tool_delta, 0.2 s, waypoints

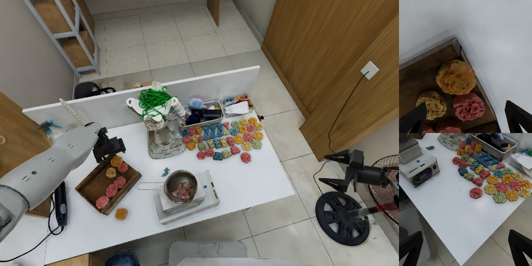R 445 661 235, -73 56 39, 47 -1 88, 89. L -392 852 365, 2 100 0, 88 -1 48, 82. Base. Head 0 60. Camera 956, 0 87 50, 100 0 0

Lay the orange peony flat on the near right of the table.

R500500500500500500501 L500498500500500500501
